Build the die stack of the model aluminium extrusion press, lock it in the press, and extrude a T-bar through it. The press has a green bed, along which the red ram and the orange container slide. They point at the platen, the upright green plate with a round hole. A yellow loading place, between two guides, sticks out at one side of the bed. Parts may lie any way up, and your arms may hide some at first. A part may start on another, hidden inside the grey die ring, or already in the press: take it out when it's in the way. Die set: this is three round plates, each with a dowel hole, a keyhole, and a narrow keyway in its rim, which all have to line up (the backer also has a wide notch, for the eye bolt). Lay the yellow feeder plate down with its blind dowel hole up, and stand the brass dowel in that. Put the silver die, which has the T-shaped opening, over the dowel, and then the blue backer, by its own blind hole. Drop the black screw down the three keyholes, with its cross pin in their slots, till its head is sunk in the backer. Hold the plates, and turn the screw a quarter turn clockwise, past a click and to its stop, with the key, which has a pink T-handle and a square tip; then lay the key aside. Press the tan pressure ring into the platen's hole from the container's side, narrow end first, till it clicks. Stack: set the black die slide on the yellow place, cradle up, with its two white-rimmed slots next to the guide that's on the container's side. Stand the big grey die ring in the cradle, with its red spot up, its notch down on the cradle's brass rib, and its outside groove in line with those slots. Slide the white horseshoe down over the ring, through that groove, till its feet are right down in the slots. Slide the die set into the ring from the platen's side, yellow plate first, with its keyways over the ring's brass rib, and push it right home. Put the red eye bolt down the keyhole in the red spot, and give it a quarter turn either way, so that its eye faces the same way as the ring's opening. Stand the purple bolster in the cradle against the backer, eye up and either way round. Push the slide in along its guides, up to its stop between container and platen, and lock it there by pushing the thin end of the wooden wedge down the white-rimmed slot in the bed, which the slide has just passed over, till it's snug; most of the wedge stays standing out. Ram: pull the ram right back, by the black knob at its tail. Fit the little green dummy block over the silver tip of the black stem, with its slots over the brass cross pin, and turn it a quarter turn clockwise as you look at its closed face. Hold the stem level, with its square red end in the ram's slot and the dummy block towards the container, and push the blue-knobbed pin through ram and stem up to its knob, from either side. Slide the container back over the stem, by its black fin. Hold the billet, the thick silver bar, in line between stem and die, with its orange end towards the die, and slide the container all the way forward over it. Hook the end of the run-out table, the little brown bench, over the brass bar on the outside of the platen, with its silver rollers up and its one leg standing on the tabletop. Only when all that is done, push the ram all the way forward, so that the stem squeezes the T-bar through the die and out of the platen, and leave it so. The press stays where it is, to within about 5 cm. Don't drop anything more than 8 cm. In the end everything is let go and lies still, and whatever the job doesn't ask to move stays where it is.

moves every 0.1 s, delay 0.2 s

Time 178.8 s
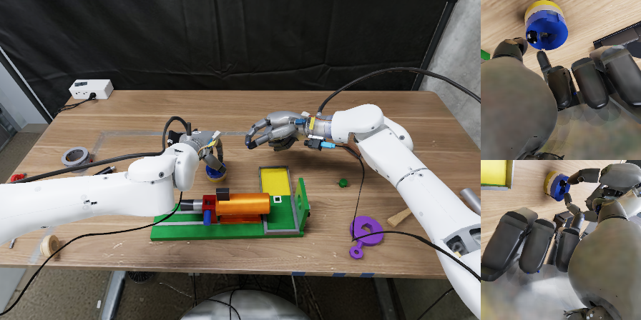C548 R504625378420542456521451415020e579590280 L485645378516599505473500596015e403573291

L501503500
L502502500
L502501500
hold
L501502500
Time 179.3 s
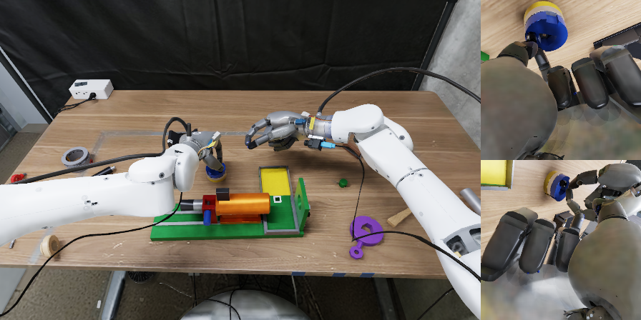C548 R504625378420542456521451415020e579590280 L484646378516599505473500596000e403573291

L501504500
L501505499
L501504499
L500504500
L500503500
L500504500
L501503500
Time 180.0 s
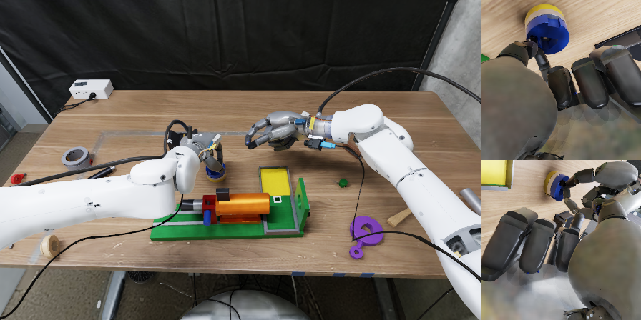C548 R504625378420542456521451415020e579590280 L485647378516599505474500596000e404574290

L501504500
L501503500
L500502499
hold
hold
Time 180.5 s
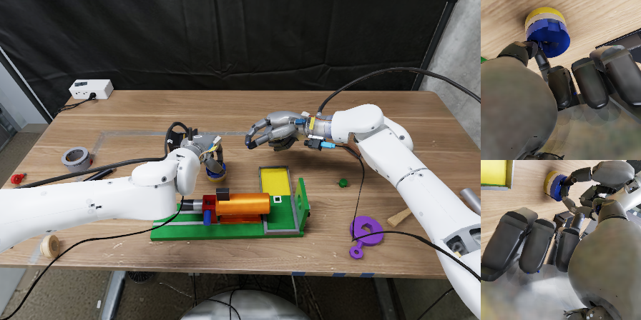C548 R504625378420542456521451415020e579590280 L485649378516599505473500596000e404574290

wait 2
L502488500
L503476500
L503475499502492500514
L502481497502485500506
L485492483501479498500
L461497474502475496500
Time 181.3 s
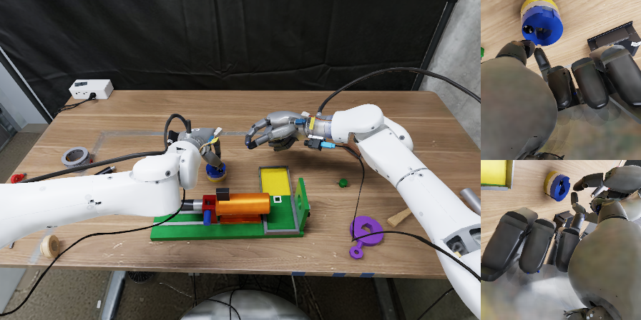C548 R504625378420542456521451415020e579590280 L484642378515599507465498594004e405575290

L469505480499483498506
L458511472497479498508e530562430
L437514467498473498505e532557423
L422517463498469497500e530548422
L414521459497468497500e527538426
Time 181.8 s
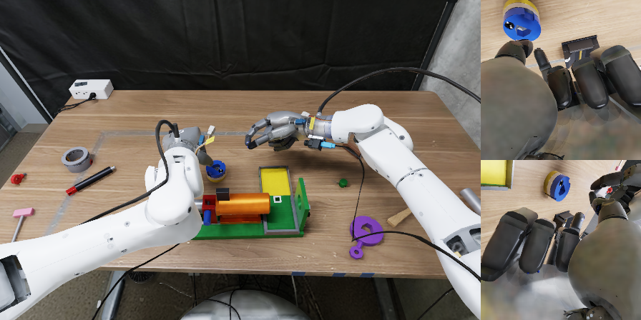C548 R504625378420542456521451415020e579590280 L474636375514597517443494582006e413592276

L419524460496472497505e521525439
L433521468497478496505
L440512476499481497505
L439506480501481498500e513507472
L440507480501482498500e514506475
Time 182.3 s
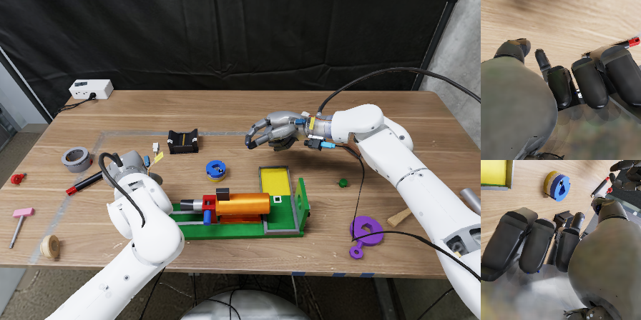C548 R504625378420542456521451415020e579590280 L438640362509597522414496550011e422605250

L440508479500482498500
L439507481500483499500
L438506483501484499500e511503487
L439507482501485499505e514503488
L440509480501484498505
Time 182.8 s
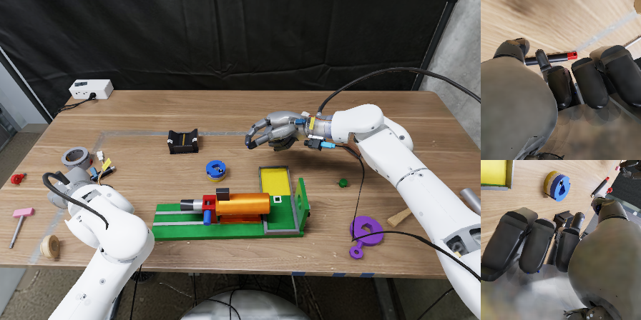C548 R504625378420542456521451415020e579590280 L407642355503596527403497522013e425607241

L441508482500485499505
L442506484501487499500
L445505487501489499500e513502503
L447505486501489500500e516503506
L453510487500490498500
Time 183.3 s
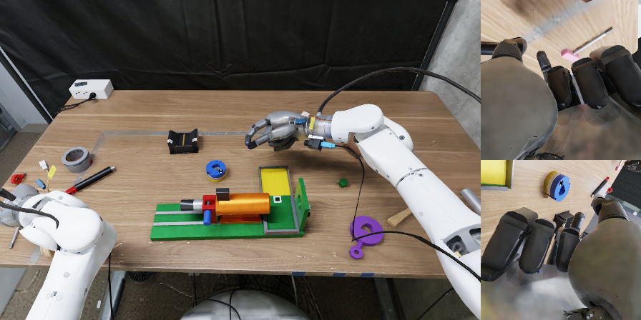C548 R504625378420542456521451415020e579590280 L378645347498596529400498499019e427608239

L455508489500492498500
L458504492501494500500e502500509
L460503493501495501500e503500509
L479505495500497499500
L493502498
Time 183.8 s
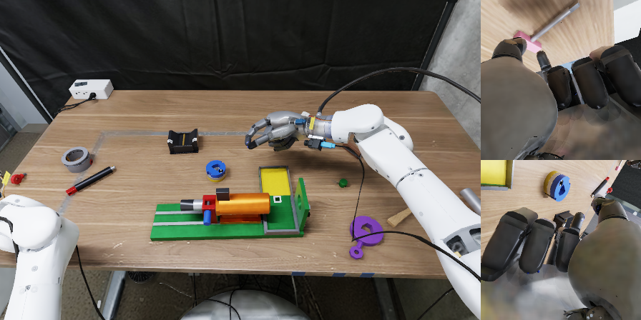C548 R504625378420542456521451415020e579590280 L355648343495596529401499486019e429608241

hold
hold
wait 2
L500506501
L500511502
L501512501
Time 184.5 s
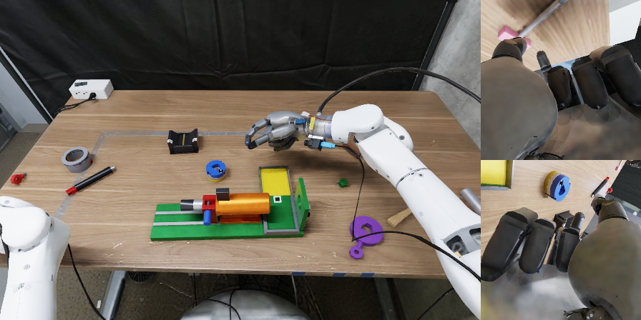C548 R504625378420542456521451415020e579590280 L352649342495596529401499484019e430608243

L501510501
L501509500
L501509500e510501504
L501507500e509501504
L502507500
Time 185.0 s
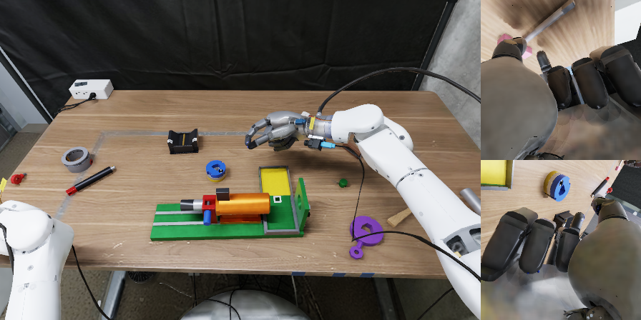C548 R504625378420542456521451415020e579590280 L351653343494596529401499485019e431608244

L501507500
L501507500
L501505500
L501502500
hold
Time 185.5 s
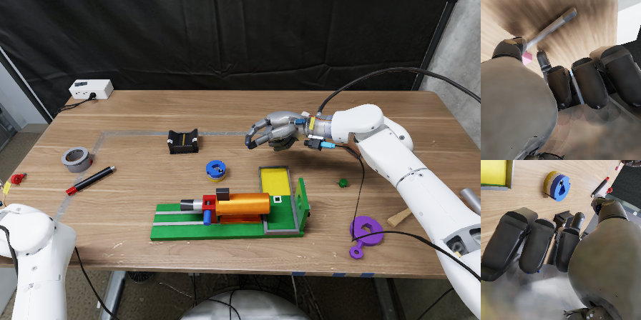C548 R504625378420542456521451415020e579590280 L351656343494596529401499484019e434609244

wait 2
L501502500
L501503500
L500503500
L500503499
L500502499
L500503500
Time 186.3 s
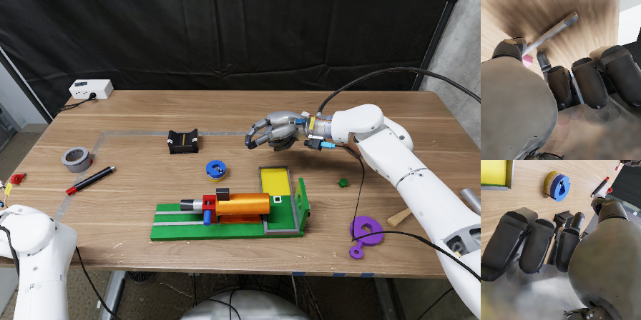C548 R504625378420542456521451415020e579590280 L352657343495596529401499484019e434609245

L500503500
L500503500
L500502500
L500500500
hold
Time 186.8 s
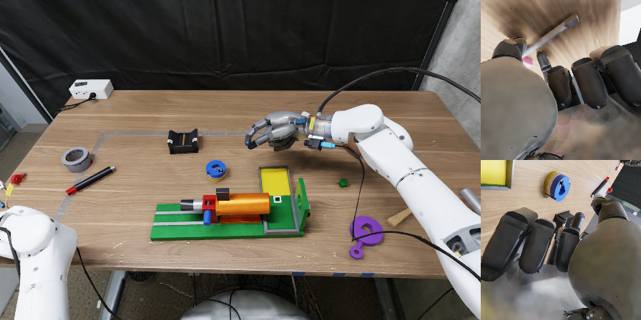C548 R504625378420542456521451415020e579590280 L352658343495596529401499484019e434609245

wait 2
L500501500500500500495
L500501500500500500495
L500502500500500500492
L499502500500500500494
L499502500
L500502499
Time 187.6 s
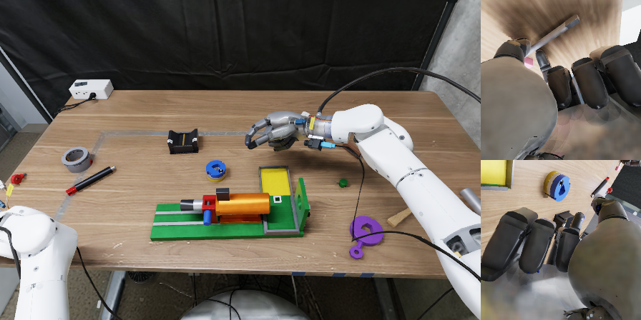C548 R504625378420542456521451415020e579590280 L352658343495596529401499484010e434609245

L500502499500500500492
L500502499500500500492
L500502499
L501502499
L501502499
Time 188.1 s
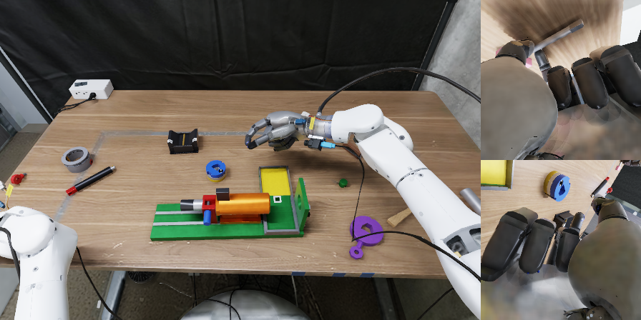C548 R504625378420542456521451415020e580590280 L351658343495596529401499484004e434609245

L501502499
L501502499
L501502500
L501502500
L501502500
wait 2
R498484496509497493507 L501498500
R496468492519494485507 L501494500
R496455490525492482513 L501484500
R496457488525491481511 L500474501
R496456487525491479517 L509468506503504502498
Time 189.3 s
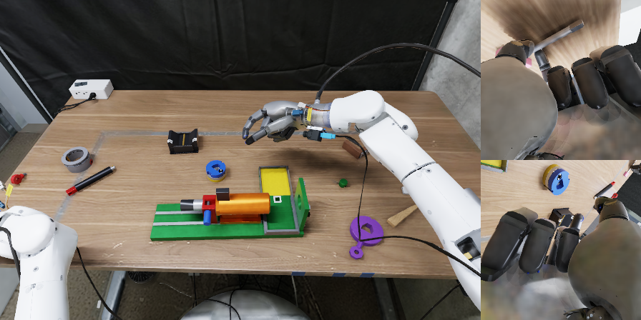C548 R502617377429559461519463409028e584589279 L352658342496596528401501484004e434609244

R496453487526491479513 L520470509505507501498
R495453488526491481514 L532476508506509500498
R495458488524492481510 L538478509507510500498
R496461488522493482509 L545479510508512499498
R495461489521493483506 L548478509508513499498
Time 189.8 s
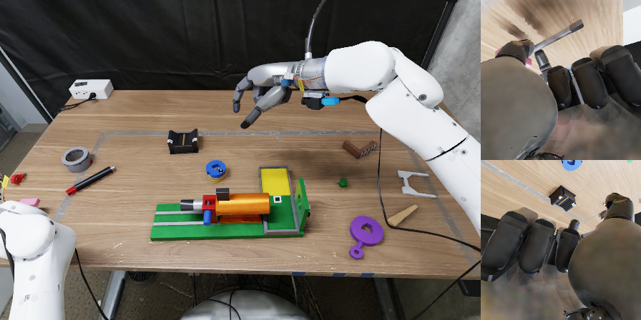C548 R500596371461591487525497403052e592582280 L362647345500594534400502494004e435609238

R498477494513496490500 L551476509508513499498
R499491497504498497500e507490503 L553476510509514499498
R503502500e506494500 L555475511510515499498
R503501501 L555475509509514498499
R502501501 L555475510509514498499
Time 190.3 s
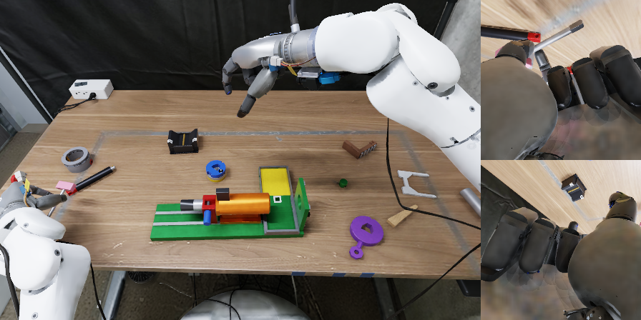C548 R498584368478598505533513407058e596576283 L388637350513588546402506518004e441608224

R502501501 L555474511509515499499
R502501501 L555474510509515499499e498495482
L555474510509514498499
L555474511510514499499
L556474512510515499499
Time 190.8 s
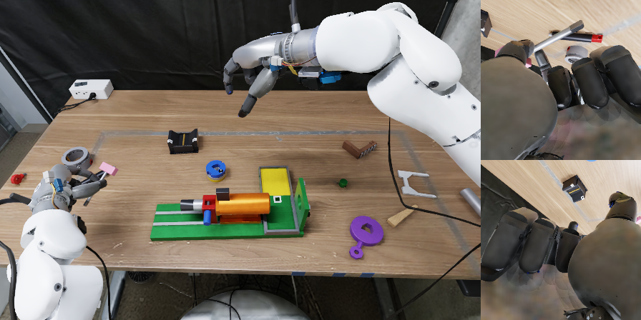C548 R499584368479598506533513407058e596576283 L417627354530580552410506543004e443606214

L556475511509515499499
L555474512510515499499
L555473512510515498499
L554476511509514499499
L552476512509513499499
